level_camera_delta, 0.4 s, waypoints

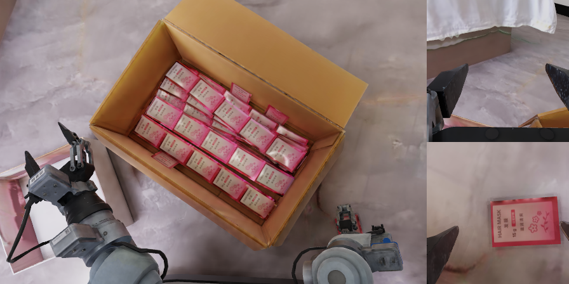R 281 826 -136, 38 92 12, 22 4 -98, 100. L -350 542 60, -63 25 73, 76 -1 65, 78. Camera 871, -8 99 10, 100 8 0

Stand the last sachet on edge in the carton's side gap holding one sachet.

R505536482496499501501 L500500500500500500501
